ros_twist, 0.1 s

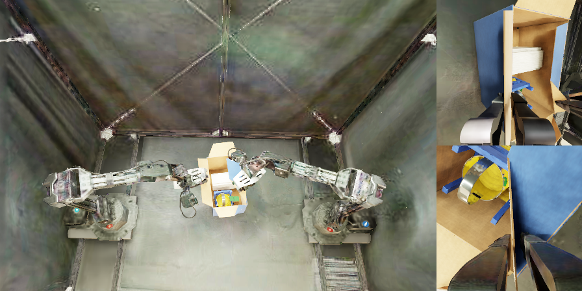R 89 -78 182, -23 31 -92, 55 -74 -39, 6. L 122 68 185, 11 -55 -83, 12 -82 56, 3. Camera -234 23 1239, 44 -1 -90, 2 -100 1

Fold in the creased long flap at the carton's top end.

right_twist: {linear: {x: -0.004, y: 0.015, z: -0.013}, angular: {x: -0.61, y: -0.24, z: -0.09}}
right_gripper: {position: 0.005}
left_twist: {linear: {x: 0.000, y: 0.000, z: 0.000}, angular: {x: 0.00, y: 0.00, z: 0.00}}
left_gripper: {position: 0.000}
